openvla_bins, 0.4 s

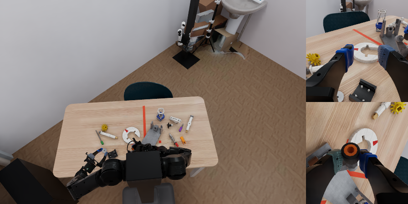R -122 305 1209, -51 9 86, -43 -89 -16, 25. L -314 316 1163, 57 -71 42, 82 49 -30, 37. Camera 1334, -1 -51 -86

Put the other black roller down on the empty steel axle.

128 129 133 131 131 126 0 128 128 128 128 128 128 101
